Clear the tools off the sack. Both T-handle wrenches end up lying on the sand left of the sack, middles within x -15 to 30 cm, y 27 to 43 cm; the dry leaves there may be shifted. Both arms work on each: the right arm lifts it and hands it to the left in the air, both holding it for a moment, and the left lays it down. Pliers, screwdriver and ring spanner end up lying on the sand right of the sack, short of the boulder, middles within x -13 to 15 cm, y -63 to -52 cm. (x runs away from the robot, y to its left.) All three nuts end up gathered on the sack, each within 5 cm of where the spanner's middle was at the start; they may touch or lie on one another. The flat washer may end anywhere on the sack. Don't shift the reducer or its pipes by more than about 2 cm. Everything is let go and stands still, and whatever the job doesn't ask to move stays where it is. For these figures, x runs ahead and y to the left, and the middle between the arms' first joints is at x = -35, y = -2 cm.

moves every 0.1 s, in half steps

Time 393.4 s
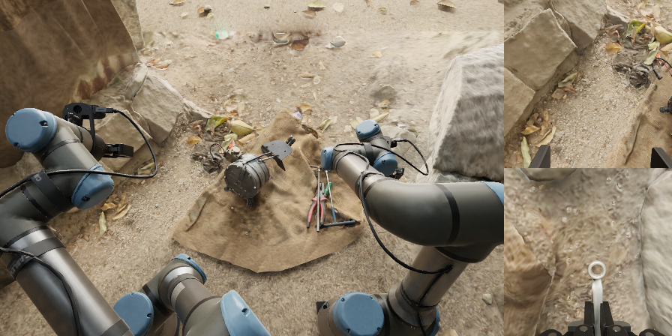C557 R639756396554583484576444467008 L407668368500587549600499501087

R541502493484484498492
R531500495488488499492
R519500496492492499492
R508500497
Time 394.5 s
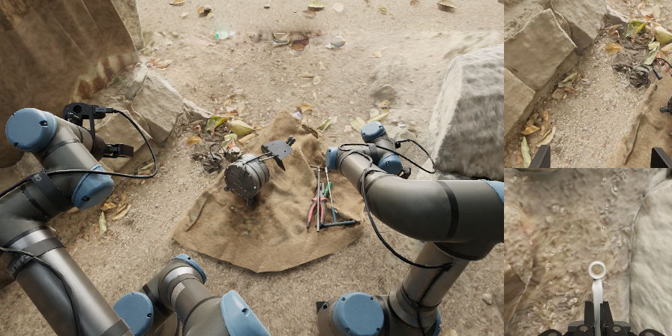C557 R645758395556581482578441477008 L407668368500587549600499501087

R515522496
R515524496
R515522496
R513520493
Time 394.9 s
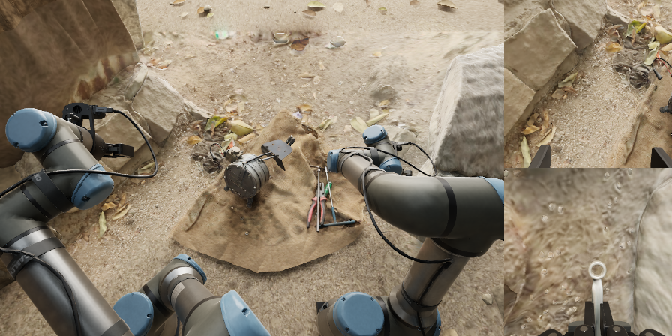C557 R647761395556581482578441477008 L407668368500587549600499501087

R511516495
R506512497
R506510497
R502506496500500500514
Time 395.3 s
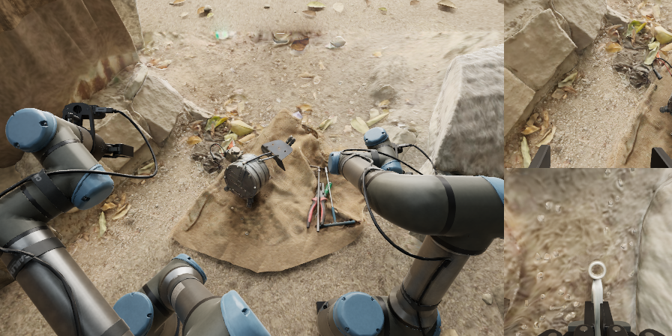C557 R649764394556581482578441477008 L407668368500587549600499501087

R502504498500500500509
R500502500500500500509
hold
hold
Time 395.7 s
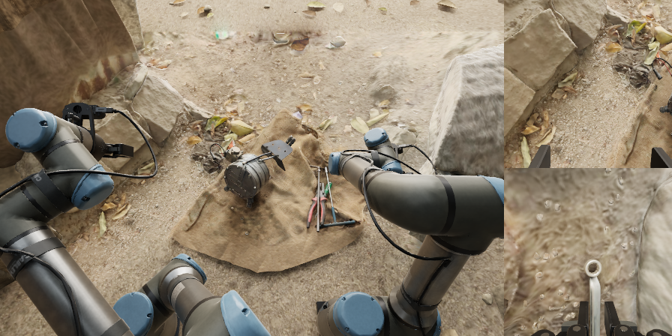C557 R649764394556581482578441477017 L407668368500587549600499501087

hold
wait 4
R490482503
R479466506
R471440509
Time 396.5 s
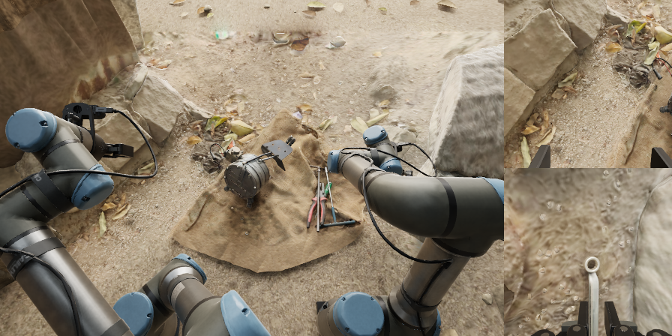C557 R647760394556581482578441477017 L407668368500587549600499501087

R473430509
R475414509
R475408509
R483436506
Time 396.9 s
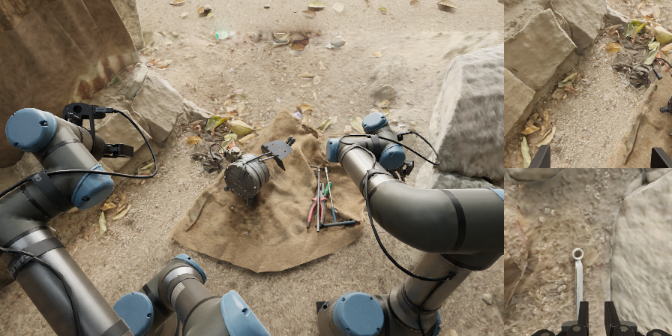C557 R643746396556581482578441477017 L407668368500587549600499501087

R492472503
hold
hold
R467510508502498504500
R382538529504494517500
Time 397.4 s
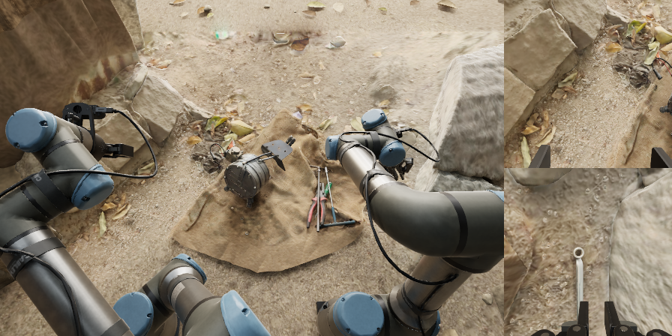C557 R641744396556581483578442477017 L407668368500587549600499501087

R272570540504488533500
R190588531503484545500
R287558512501488530500
R290552490497488530500
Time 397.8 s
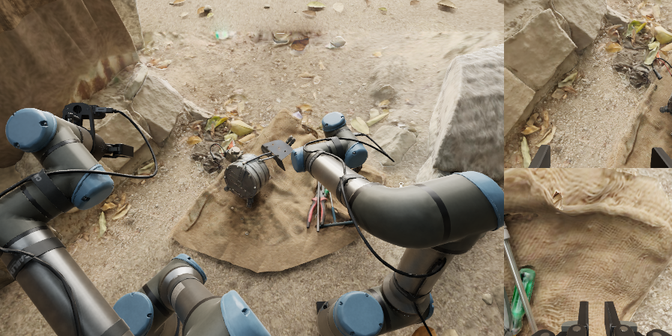C557 R594757402536593489591462483017 L407668368500587549600499501087

R298546475493490527500
R294544469493490527500
R410518480497496512500
R481506494
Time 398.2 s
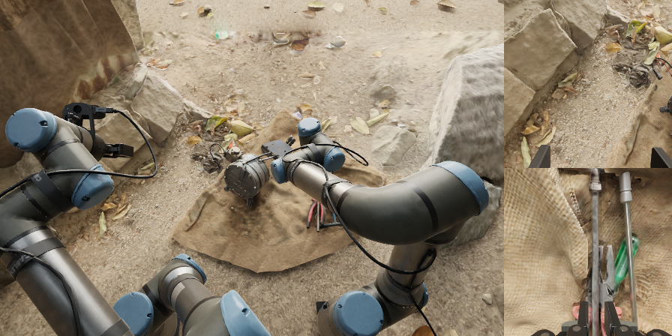C557 R567763398525596487596474489017 L407668368500587549600499501087

hold
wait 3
R504522496
R515560490
R520574484
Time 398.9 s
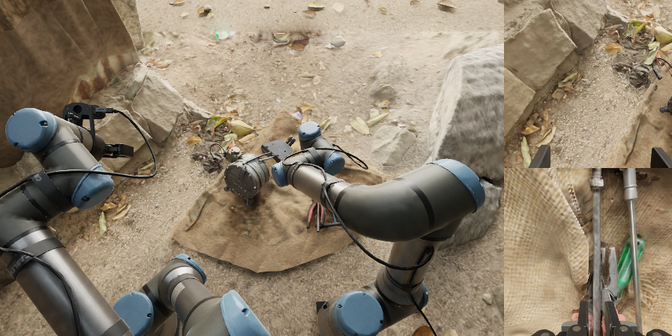C557 R568769397525596487596474489017 L407668368500587549600499501087

R515546490
R504514496
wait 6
R500502500
hold
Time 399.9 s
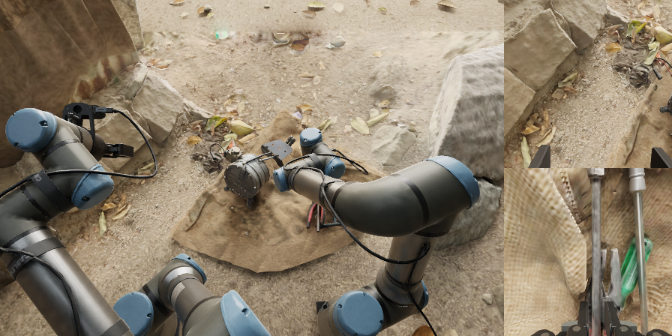C557 R569773396525596487596474489017 L407668368500587549600499501087

hold
hold
R500502498
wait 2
R500502500
hold
R500502500
R500502500
R502502500
R502502500
R502502498
hold
R500502500
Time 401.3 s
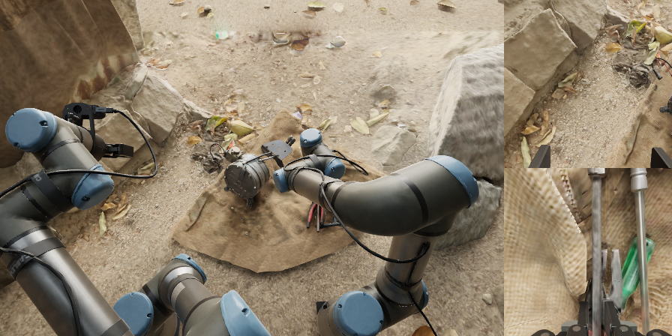C557 R570774396525596487596474489017 L407668367500587549600499501087

R500500500
hold
R500498500
R500496500
R500494500
R500494502
R498496504
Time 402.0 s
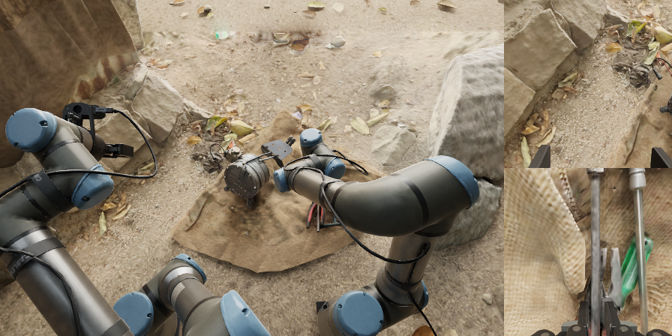C557 R570774396525596487596474489017 L407668367500587549600499501087

R498498504502500500483
R498498502500500500483
R500498502500500500484
R500498500500500500493
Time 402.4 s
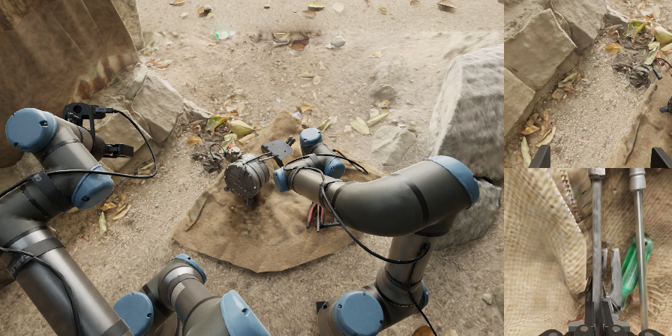C557 R570773396525596487596474489007 L407668367500587549600499501087

R500500500500500500493
R500500500500500500493
hold
hold
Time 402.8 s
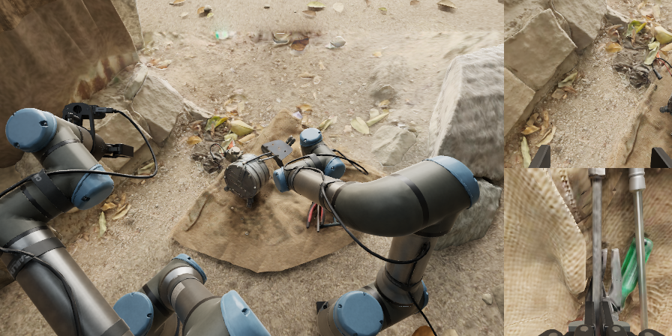C557 R570773396525596487596474489007 L407668367500587549600499501087

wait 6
R499496492
R500492486
R500480486
R501470494
R502464514
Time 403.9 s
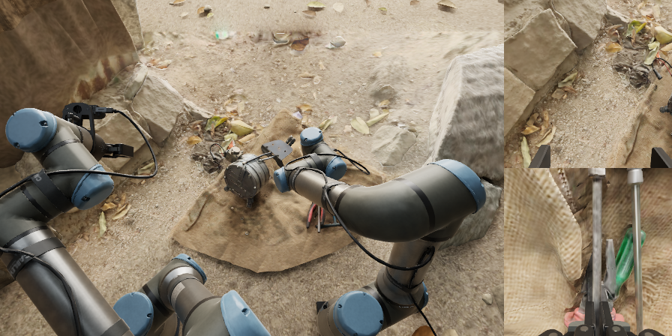C557 R570770394525596487596474489007 L407668367500587549600499501087

R502464532
R488454517502510504493
R473444491501522508493
R453436456501532512493
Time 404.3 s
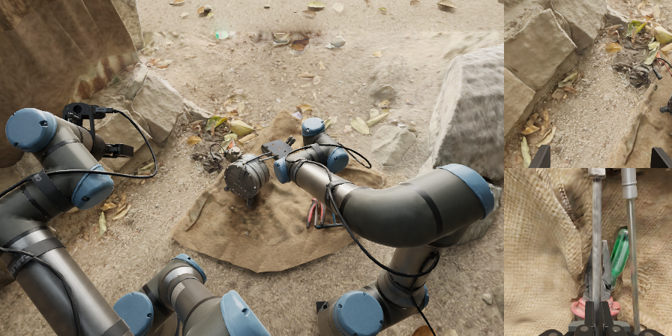C557 R567761396521597486595477480007 L407668367500587549600499501087

R444434445500536514493
R433434436500538514493
R427434437502540514493
R416434440503538512493
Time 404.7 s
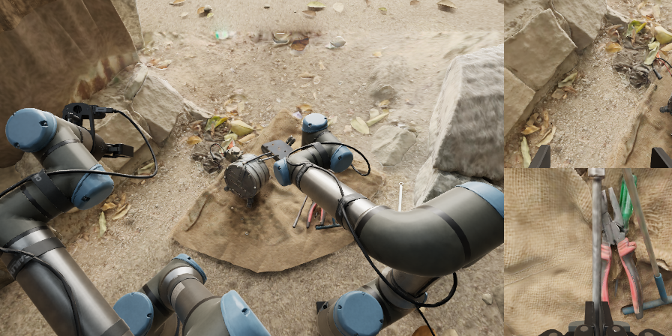C557 R554749385508598483589486458007 L407668367500587549600499501087

R410434443505538513493
R405434449503538510493
R403434449503538510493
R403432451503538510493
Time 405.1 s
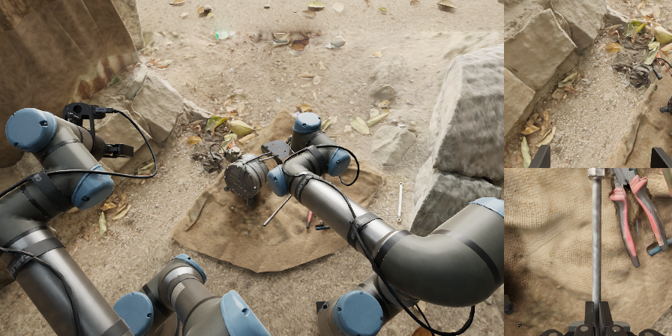C557 R537737376497599485577493437007 L407668367500587549600499501087

R401430450505538511493
R403432451505538511493
R403434451505538511493
R439458469503524508493
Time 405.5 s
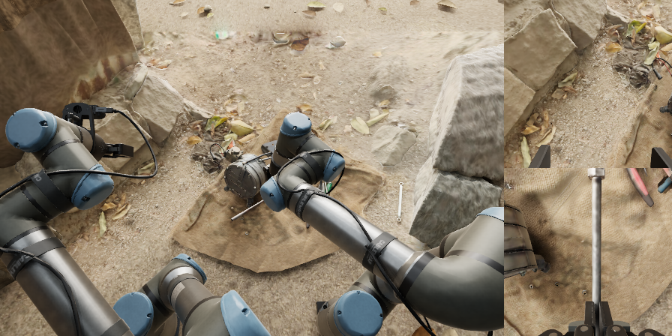C557 R521725368488599489562499422007 L407668367500587549600499501087

R476484485500510504493
hold
hold
hold
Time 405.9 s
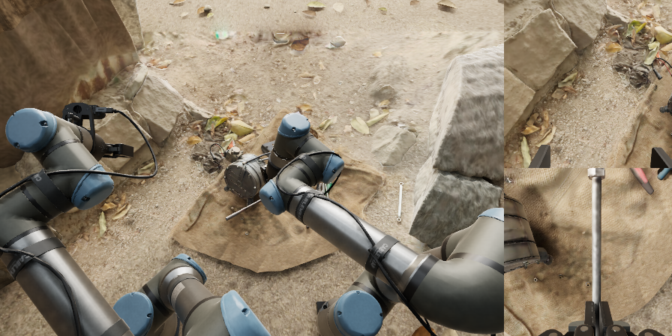C557 R517723367486598490559500419007 L407668368500587549600499501087

hold
L506502503500502500500
L519512510500508500500
L544524523498516502500
L569540534498524502500
L594550539496532504500
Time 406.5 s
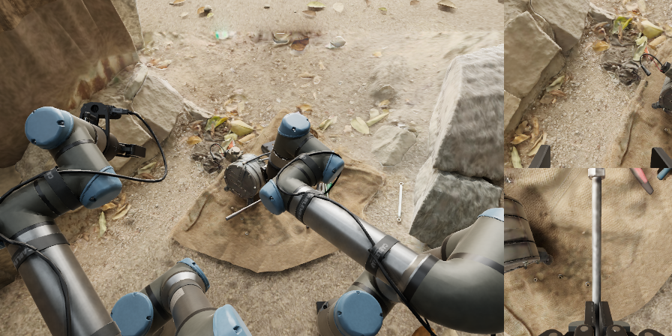C557 R518723366486598490559500419007 L416672372504588548599501490087

L617562537498538504500
L639570532496542504500
L659578522498546504500
L674582510497548506500
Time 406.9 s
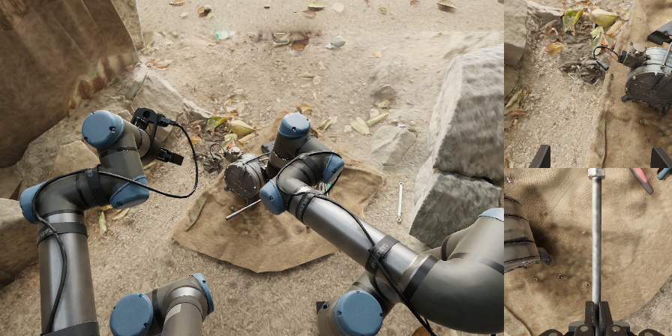C557 R518723366486598490559500419007 L442685377515589544593503463087

L684584491499550506500
L686584471499548506500
L683582452499548506500
L672578439499544506500
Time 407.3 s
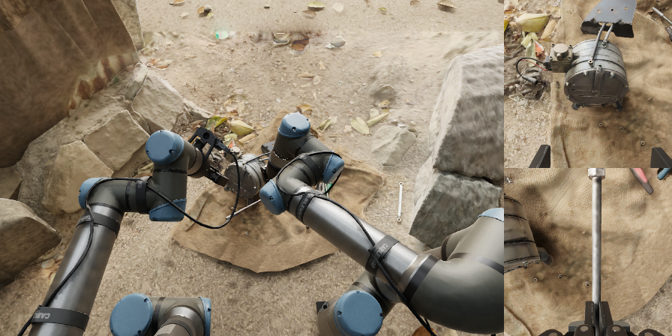C557 R518723366486598490559500419007 L472698373523590538579506439087

L653572429499542506500
L631564424500536504500
L605552429502530504500
L577538442502522502500
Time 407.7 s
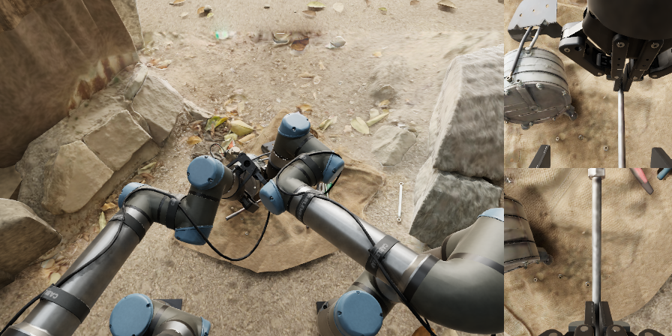C557 R518723366486598490559500419007 L499711359529590532561508421087

L544524463500514502500
L520512484
L504504496
hold
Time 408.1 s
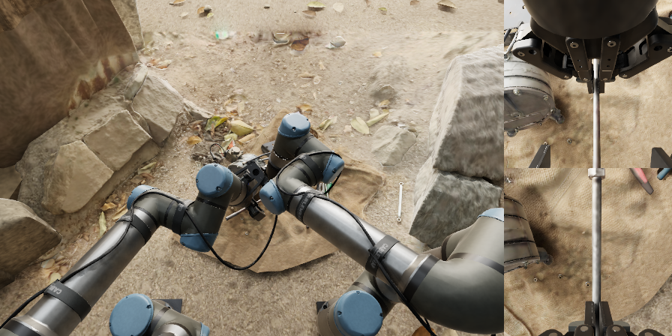C557 R518723366486598490559500419007 L503713355530591530557508418087

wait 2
L507516507
L516550520
L520566522
L513544514
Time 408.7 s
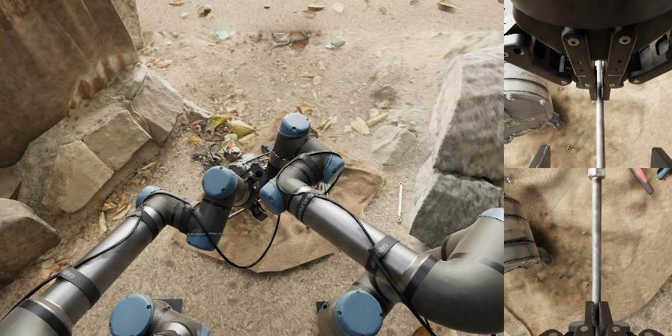C557 R518723366486598490559500419007 L506721359530590530557508418087

L504514502
hold
hold
hold
L500502500500500500460
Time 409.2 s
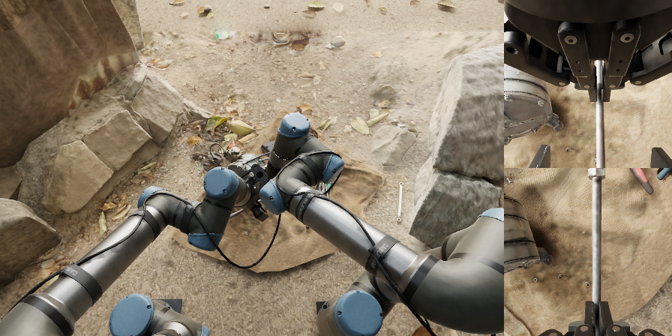C557 R518723366486598490559500419007 L506722359530591530557508418087

L500502500500500500460
L500500500500500500460
L500500500500500500460
L500500500500500500460
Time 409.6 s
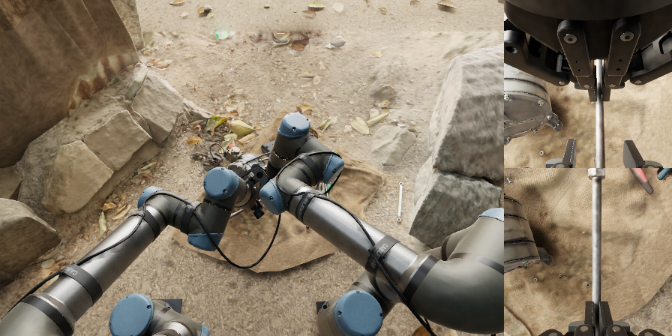C557 R518723366486598490559500419007 L506722359530591530557508418038

L500500500500500500460
L500500500500500500470
L500500500500500500485
L500500500500500500492
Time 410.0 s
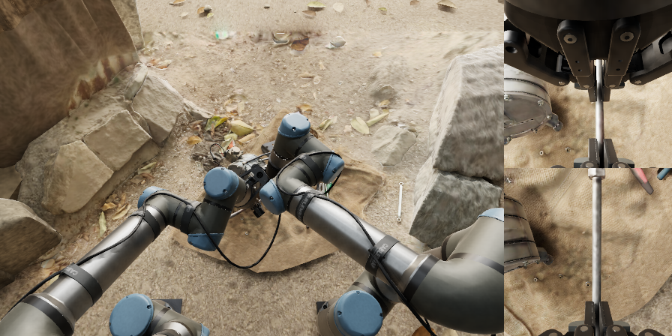C557 R518723366486598490559500419007 L506722359530591530557508418008

L500500500500500500492
L500500500500500500492
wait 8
R500500500500500500515
R500500500500500500515
R500500500500500500515
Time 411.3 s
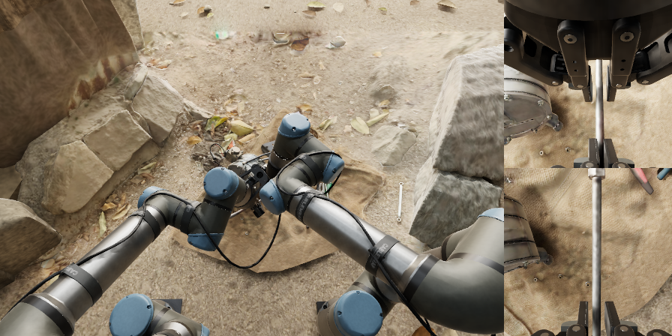C557 R518723366486598490559500419020 L506722359530591530557508418008

hold
hold
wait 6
R506482505
R513466508
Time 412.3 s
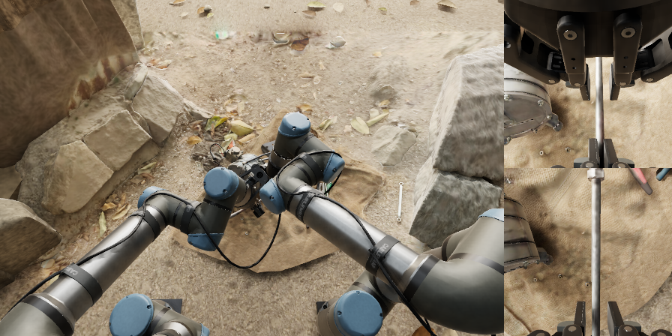C557 R518722367486598490559500419022 L506722359530591530557508418008

R536446516502500500511
R554440518500500500511
R570434524500500500522
R572436522500500500512
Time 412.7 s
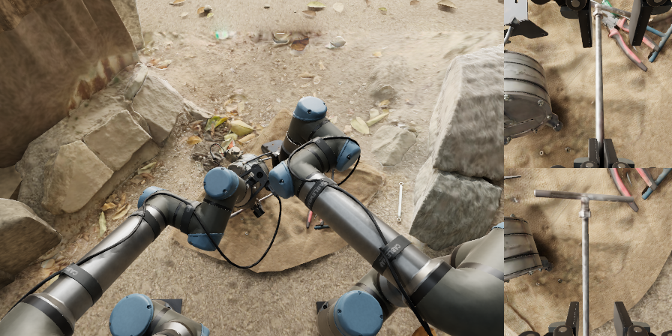C557 R528711370486598490559500419039 L506722359530591530557508418008

R547460515502500500511
R519484506
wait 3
L491500507500498500492
L467496524498492498492
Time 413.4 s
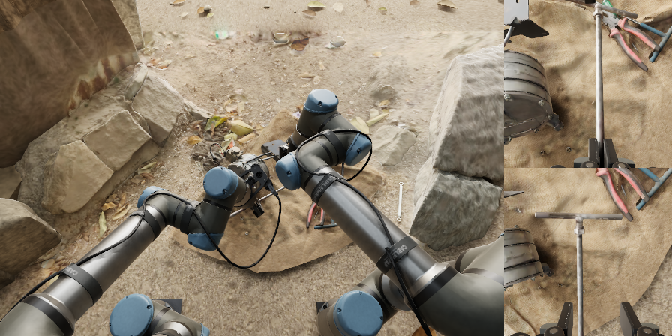C557 R532707372486599490559500419045 L506722359530591530557508419008

L432492549496482496492
L398488567495474493492
L369486576493468491492
L346482577493464487492
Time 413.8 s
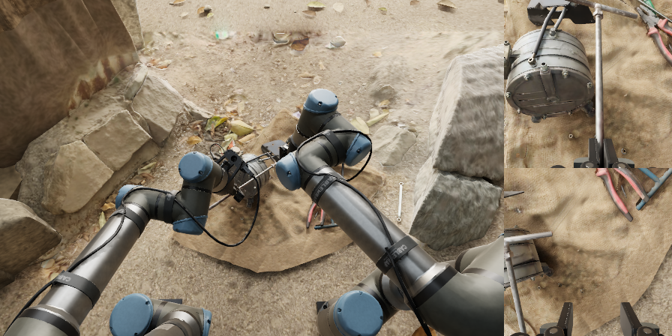C557 R532707372486599490559500419045 L485720371529590532571502430008

L333476572496460485492
L328474561498460486492
L332474545500460486492
L343474533502464486492
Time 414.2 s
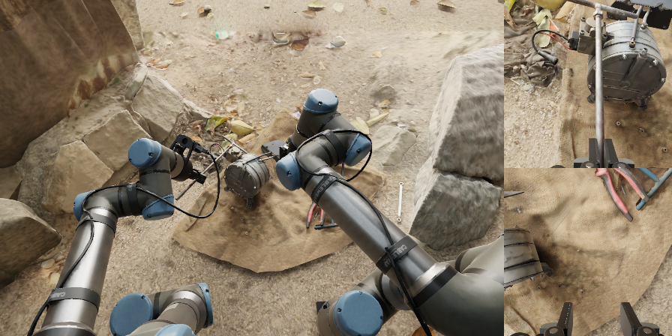C557 R532707372486599490559500419045 L454716382528588537586494450008

L365476521503468488492
L396484510503476492492
L437490505503484494492
L474496501500492498492
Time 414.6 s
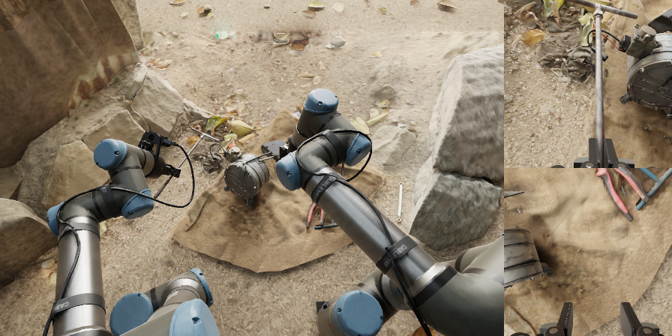C557 R532707372486599490559500419045 L437713384527586543592490463008

L494498501
hold
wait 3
L496506504
L483530510500498498492
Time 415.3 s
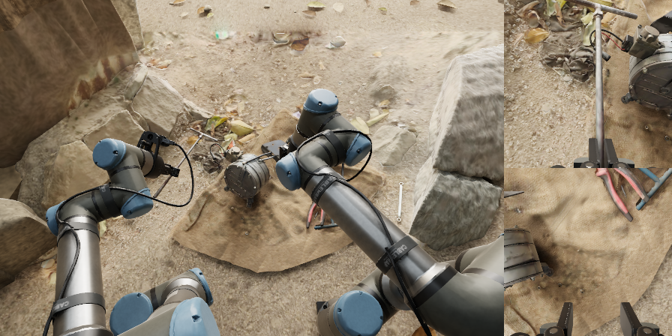C557 R532707372486599490559500419045 L436714384526587543593490464008

L466564518502494496492
L449598520502492496492
L440620517502488496492
L437634509500488496492
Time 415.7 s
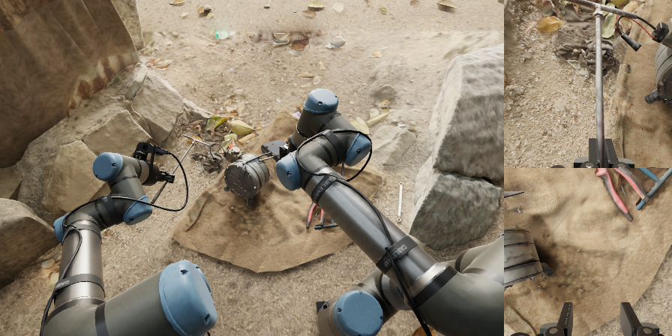C557 R532707372486599490559500419045 L427732388526585545594488469008

L440638495503486494492
L448632482503486494492
L459620471502486496492
L470602466502486496492
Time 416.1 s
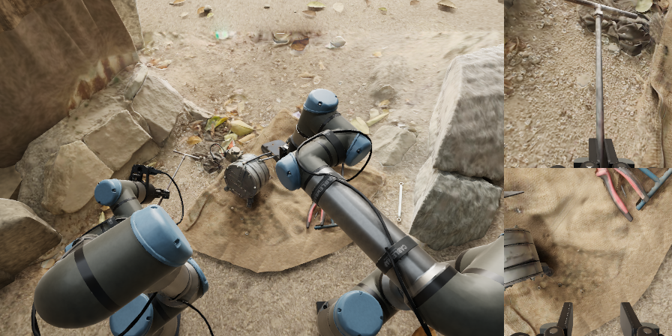C557 R532707372486599490559500419045 L418755385524584549596486477008

L482582466502488496492
L487558470502492496492
L494534481
L497514492
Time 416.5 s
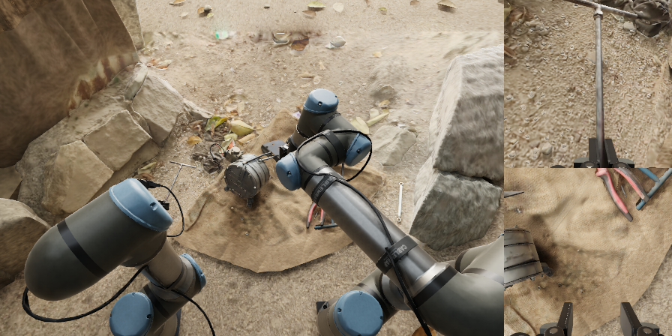C557 R532707372486599490559500419045 L416765380523583551597484481008

L500504498
hold
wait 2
L500508504
L499518510
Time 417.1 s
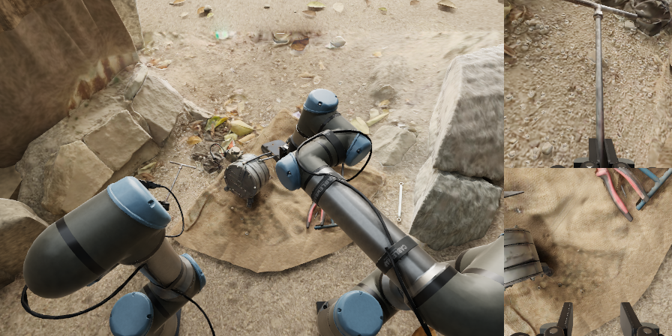C557 R532707372486599490559500419045 L416766380523583551597484481008

L500524514
L500524514
L501524510
L499526508
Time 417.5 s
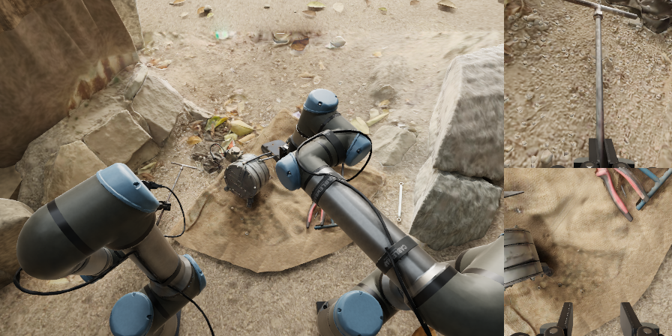C557 R532707372486599490559500419045 L416771382523583551597484481008

L500522504
L500518502
L500512500
L500512498
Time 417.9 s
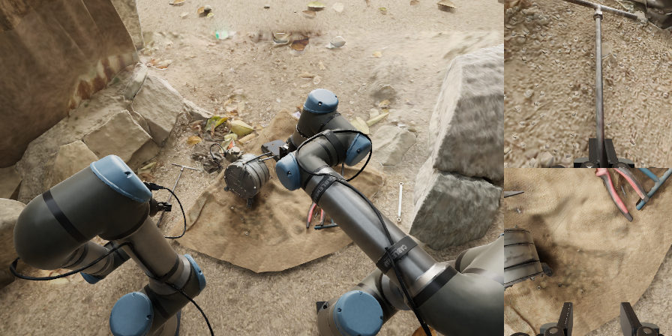C557 R532707372486599490559500419045 L416774383523583551597484481008

L502506498500498500514
L500504500500498500514
L500500500500498500514
hold
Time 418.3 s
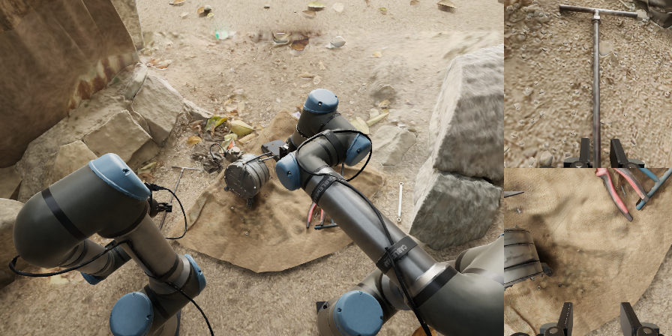C557 R532707372486599490559500419045 L416774383523583551597484482022

hold
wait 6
L502474500
L502446498
L536424488498510504500
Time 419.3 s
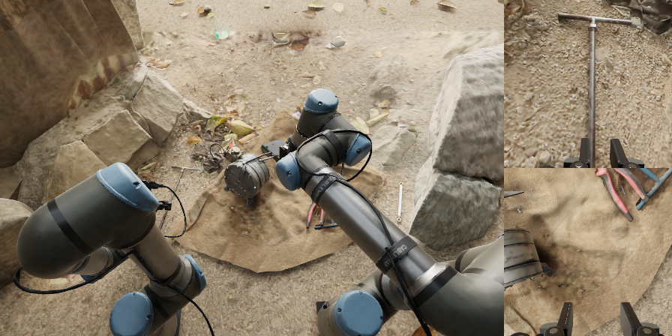C557 R532707372486599490559500419045 L417768382523583551597484482022

L569424478497520508500
L596426471495526509500
L598428469497526510500
L600428467495526507500
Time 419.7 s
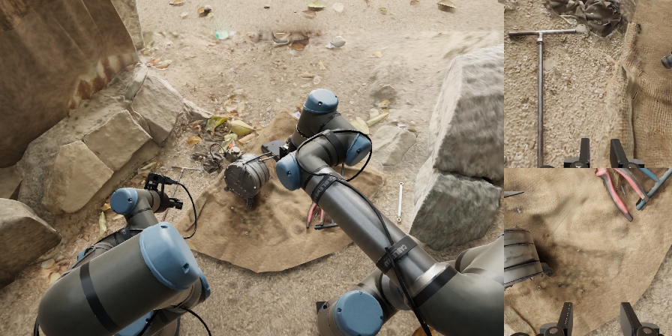C557 R532707372486599490559500419045 L433755377526586545594489467022

L602426467497528508500
L602426467495526507506
L602428467497526510506
L602428467495526509506
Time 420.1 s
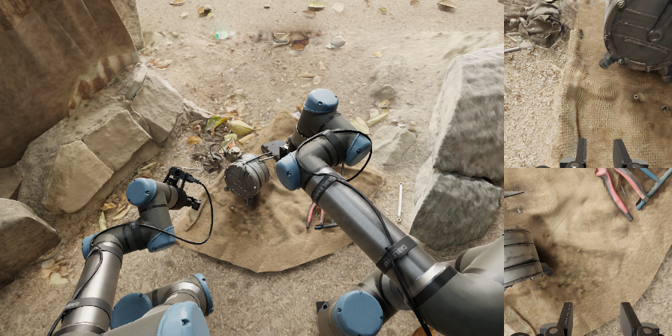C557 R532707372486599490559500419045 L452742370528588538587492452027

L602428467495528509500
L602428467495528509500
L603428465497526510500
L603428465495526507500
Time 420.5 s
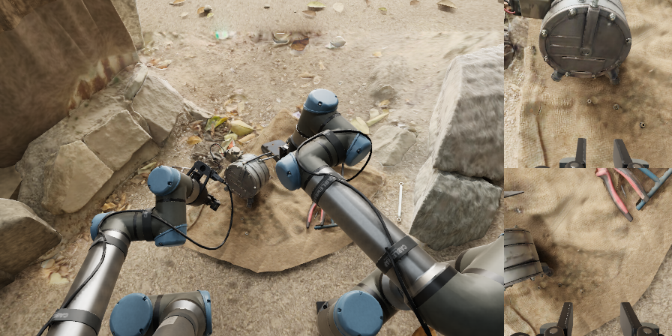C557 R532707372486599490559500419045 L471728364529591530578496438028

L603428465495526507500
L602428467495528507505
L602430467495526509505
L602430467495526509506
